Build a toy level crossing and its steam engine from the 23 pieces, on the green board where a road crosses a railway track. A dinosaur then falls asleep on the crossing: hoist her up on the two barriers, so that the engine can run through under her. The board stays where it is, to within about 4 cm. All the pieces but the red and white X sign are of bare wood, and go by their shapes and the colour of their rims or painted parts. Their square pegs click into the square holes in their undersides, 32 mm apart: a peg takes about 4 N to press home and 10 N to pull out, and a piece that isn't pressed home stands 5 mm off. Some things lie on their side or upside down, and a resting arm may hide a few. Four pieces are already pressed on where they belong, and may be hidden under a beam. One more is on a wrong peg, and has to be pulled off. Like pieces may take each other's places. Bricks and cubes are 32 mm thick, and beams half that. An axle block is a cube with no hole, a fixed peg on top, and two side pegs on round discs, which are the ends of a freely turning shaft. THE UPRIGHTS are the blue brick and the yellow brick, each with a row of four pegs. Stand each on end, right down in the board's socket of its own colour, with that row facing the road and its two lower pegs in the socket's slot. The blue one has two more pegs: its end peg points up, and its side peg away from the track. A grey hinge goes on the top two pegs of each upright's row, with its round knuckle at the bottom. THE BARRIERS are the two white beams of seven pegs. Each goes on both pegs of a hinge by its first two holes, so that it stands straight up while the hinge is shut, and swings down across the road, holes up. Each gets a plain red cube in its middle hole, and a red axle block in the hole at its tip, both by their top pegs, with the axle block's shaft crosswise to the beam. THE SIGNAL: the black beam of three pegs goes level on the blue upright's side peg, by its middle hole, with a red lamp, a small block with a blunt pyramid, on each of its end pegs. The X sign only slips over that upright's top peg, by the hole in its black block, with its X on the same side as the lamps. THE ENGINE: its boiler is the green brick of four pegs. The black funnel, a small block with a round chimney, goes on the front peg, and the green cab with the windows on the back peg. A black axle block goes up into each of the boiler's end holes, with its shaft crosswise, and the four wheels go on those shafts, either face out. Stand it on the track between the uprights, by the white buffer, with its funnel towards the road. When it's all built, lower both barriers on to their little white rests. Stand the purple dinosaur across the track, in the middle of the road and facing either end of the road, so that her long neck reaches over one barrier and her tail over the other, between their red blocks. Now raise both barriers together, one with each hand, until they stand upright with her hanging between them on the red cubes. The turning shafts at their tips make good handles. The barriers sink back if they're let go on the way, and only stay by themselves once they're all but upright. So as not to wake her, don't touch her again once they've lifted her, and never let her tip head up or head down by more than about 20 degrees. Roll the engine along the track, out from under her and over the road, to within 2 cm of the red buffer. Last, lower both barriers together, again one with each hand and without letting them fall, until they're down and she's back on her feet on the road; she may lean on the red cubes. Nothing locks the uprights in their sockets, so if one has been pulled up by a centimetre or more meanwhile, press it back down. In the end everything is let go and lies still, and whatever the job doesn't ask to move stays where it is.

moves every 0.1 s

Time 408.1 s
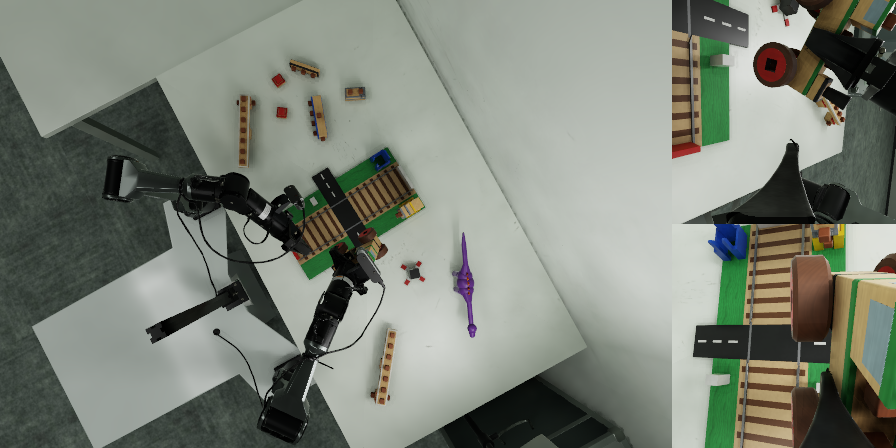C588 R513788241527584548555528421031 L479765246562561451534423446065

R496510518505514517490 L513495488510508478488
R495511519505514517490 L513500489511508479493
R495511519505514518490 L514502490512507479500
R494512521505515519490 L513503492513505480500
R493512522505515519490 L513505494514504480500
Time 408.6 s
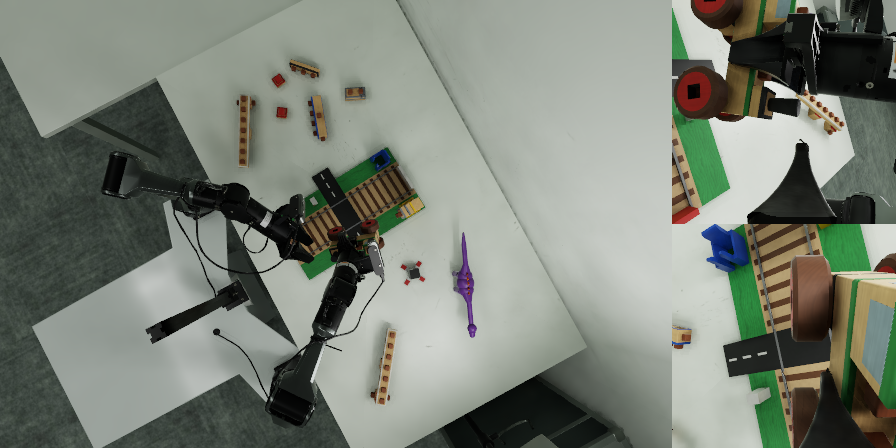C588 R512793249517586549528543414031 L483765242573550452505427432056

R491513523504514520490 L513509497516503481500
R490514524504514520490 L512512498517502482500
R489515525503514520490 L511515501518500484500
R489516526503514520490 L510517503519499485500
R493516524502511517490 L509518505521499486500
